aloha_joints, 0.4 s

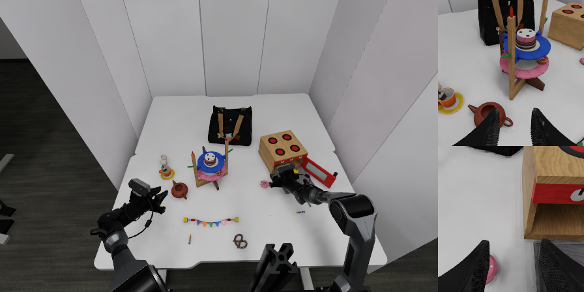R joints 8 115 -56 -12 -24 6, 491 -183 91, 81 28 -52, 32 -95 -1, 43. L joints 39 65 -38 -75 63 107, 303 305 255, 77 -46 -44, -51 -86 -1, 26. Camera -129 78 961, 68 1 -73, 0 -100 -2
[0.674, 1.142, -0.657, -1.316, 1.108, 1.863, 0.26, 0.140, 2.002, -0.977, -0.212, -0.411, 0.112, 0.43]

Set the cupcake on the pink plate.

[0.674, 1.142, -0.657, -1.316, 1.108, 1.863, 0.27, -0.113, 2.032, -0.938, -0.292, -0.522, 0.145, 0.42]
